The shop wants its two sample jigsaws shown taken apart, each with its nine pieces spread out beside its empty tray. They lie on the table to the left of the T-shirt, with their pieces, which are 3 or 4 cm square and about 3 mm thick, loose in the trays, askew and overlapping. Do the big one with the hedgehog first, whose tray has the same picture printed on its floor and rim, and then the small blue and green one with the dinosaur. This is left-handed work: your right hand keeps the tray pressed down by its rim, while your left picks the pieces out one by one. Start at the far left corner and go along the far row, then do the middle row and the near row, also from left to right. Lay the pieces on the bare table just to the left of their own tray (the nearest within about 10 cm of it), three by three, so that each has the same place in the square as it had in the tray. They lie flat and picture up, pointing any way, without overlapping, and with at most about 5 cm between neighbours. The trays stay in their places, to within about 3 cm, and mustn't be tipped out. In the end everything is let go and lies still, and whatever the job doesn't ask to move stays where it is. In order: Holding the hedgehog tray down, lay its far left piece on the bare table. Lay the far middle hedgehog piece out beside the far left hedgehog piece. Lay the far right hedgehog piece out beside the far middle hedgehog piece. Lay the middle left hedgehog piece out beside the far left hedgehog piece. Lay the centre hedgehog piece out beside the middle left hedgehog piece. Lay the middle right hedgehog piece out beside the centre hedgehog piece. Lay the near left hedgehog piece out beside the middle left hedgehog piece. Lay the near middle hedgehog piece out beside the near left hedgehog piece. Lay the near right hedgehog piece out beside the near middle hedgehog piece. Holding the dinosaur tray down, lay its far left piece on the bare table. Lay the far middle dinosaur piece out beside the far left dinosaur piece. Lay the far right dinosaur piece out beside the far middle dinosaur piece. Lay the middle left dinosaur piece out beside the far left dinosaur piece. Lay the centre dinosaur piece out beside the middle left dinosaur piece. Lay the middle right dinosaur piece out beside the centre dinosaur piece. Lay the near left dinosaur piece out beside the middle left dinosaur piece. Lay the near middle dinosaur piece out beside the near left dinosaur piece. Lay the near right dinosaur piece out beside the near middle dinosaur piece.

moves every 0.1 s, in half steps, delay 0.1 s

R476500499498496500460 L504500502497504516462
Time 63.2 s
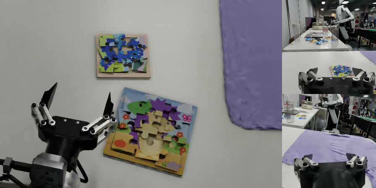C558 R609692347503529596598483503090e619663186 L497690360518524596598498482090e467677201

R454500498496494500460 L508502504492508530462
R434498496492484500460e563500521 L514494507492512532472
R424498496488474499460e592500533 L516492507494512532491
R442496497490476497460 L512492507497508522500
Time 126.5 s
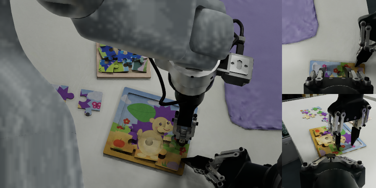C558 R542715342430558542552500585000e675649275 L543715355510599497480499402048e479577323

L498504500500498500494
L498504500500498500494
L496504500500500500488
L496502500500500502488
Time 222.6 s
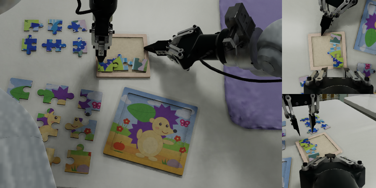C558 R525715403424557531538500592000e643646316 L503709393501600495499495400037e468591323

R502504500 L516506493500502500500
R504504500 L516504493
R504504500 L516504493498502502500
R504504500 L516504493
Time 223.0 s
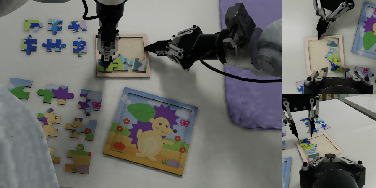C558 R525715403424557531538500592000e643646316 L505711391501600495498495400037e469591324

R504504500 L512504497
R502504500
R502504500
R504504500
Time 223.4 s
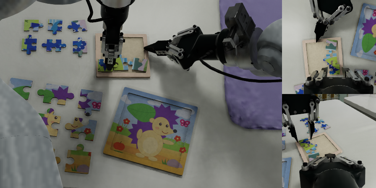C558 R525715403424557531538500592000e643646316 L507712391500600494497494400037e470591324

R504504500
R504504500
R504504500
R504504500
R502504500
R504504500
R504504500 L500502500506494500500
R502504500 L500506500512486501500
R502504500 L500506494508490500500
R504504500 L502506494
R504504500 L500508500
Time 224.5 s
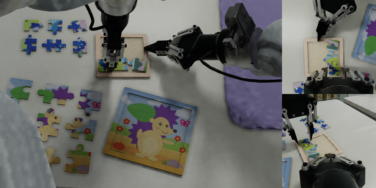C558 R525715403424557531538500592000e643646316 L507713390500600499504499400037e467591323

R504504500 L498510502
R504504500 L498510500
R502504500 L498506502e512494503
R504504500 L498502502500502500494e512490503
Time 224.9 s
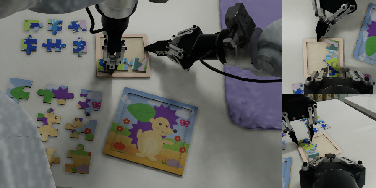C558 R525715403424557531538500592000e643646316 L507714390500600499504499400037e468592323

R504504500 L494502500500502502494
R502504500 L494502500500500500488
R502504500 L494500500500500500488
R504504500 L496500500500500500488
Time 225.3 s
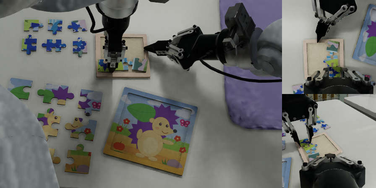C558 R525715403424557531538500592000e643646316 L507714391500600499503499400029e469591323

R504504500 L498498500500500500488
R504504500 L500494500500500500494
R504504500 L500490500500500500494e508486500
R502504500 L500480500500500500494e508480498
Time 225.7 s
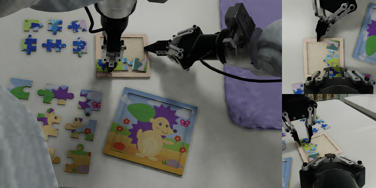C558 R525715403424557531538500592000e643646316 L507714390500600499504499400028e469590323

R502504500 L500472504500500500504
R504504500 L502480502
R504504500 L502492502
R504504500
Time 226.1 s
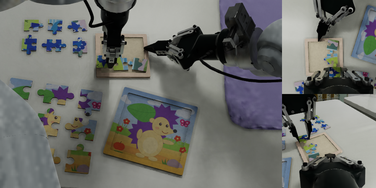C558 R525715403424557531538500592000e643646316 L507711391500600499504499400028e469587323

R504504500
R504504500
R502504500
R504504500
R504504500
R502504500
R502504500
R504504500 L470492498
R504504500 L442486497500500502500
R504504500 L446490499
R504504500 L450496497
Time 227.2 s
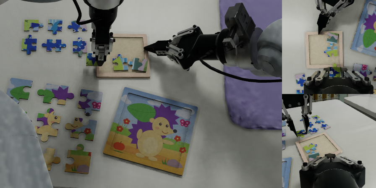C558 R525715403424557531538500592000e643646316 L500709390500600499504499400028e466586321

R504504500 L440500495500498502500
R504504500 L418500496
R502504500 L448500497
R502504500 L450504495
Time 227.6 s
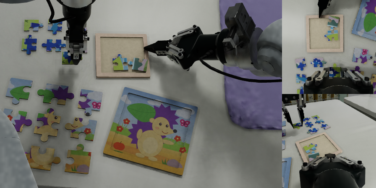C558 R525715403424557531538500592000e643646316 L489709390499600499505499400028e460585318

R504504500 L442506497500498502500
R504504500 L430508496
R504504500 L448504497
R504504500 L460508498
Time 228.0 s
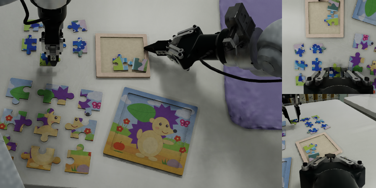C558 R525715403424557531538500592000e643646316 L478710389498600499506499400028e456585316

R504504500 L466512500
R502504500 L470514498
R502504500 L476514497
R504504500 L480512499
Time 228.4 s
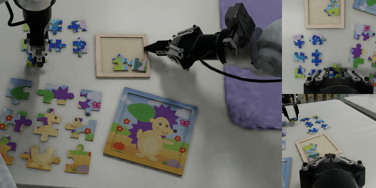C558 R525715403424557531538500592000e643646316 L473712389498600499506499400028e454586315

R504504500 L486508499500498502500
R504504500 L488510499
R502504500 L492514500
R502504500 L490518497
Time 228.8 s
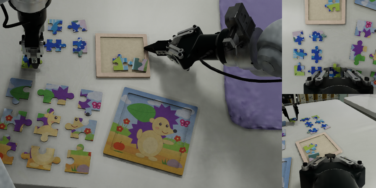C558 R525715403424557531538500592000e643646316 L471713389498600499507500400028e453587315

R504504500 L492516498
R504504500 L494510500498500500514
R502504500 L496506500500500500509
R504504500 L496504500500500500505
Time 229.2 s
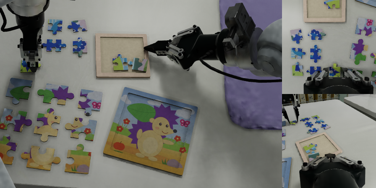C558 R525715403424557531538500592000e643646316 L470715389498600499506499400034e453588315

R504504500 L498504498
R504504500
R504504500
R502504500
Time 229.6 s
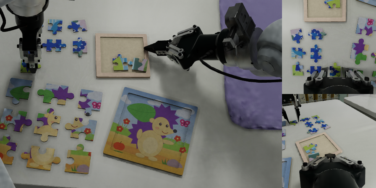C558 R525715403424557531538500592000e643646316 L469715389498600499506499400036e453588315

R502504500
R504504500
R504504500
R504504500 L504488500
R504504500 L508476500
R502504500 L520470505500514500500
R502504500 L532472508500530500500
R504504500 L538480506500536500500
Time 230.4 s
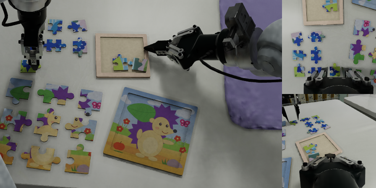C558 R525715403424557531538500592000e643646316 L472712389498600499500499400036e454586315

R504504500 L538486506500536500500
R504504500 L538490506500536500500
R504504500 L538492506500536498500
R502504500 L538494506500536498500e510504507
